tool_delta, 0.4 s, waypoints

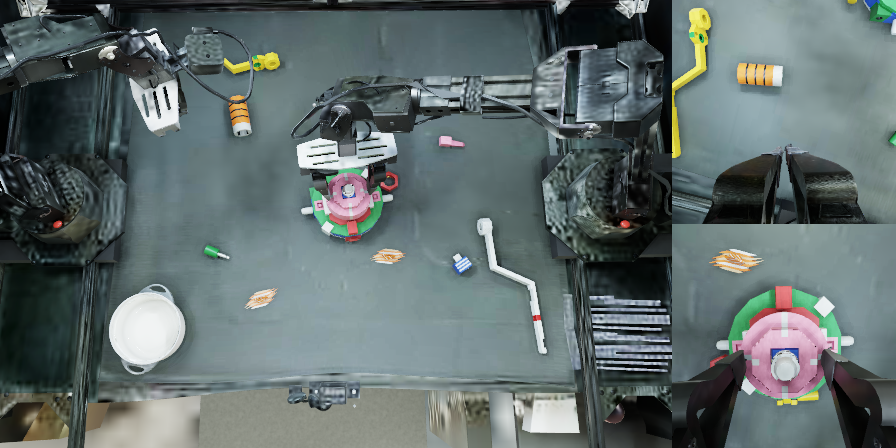R 22 895 276, 4 96 -27, -99 0 -13, 61. L -246 817 389, 19 98 6, 27 1 -96, 0. Camera 990, 0 97 24, 100 0 0

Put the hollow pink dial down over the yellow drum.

R502499480500500500502 L500500500500500500500
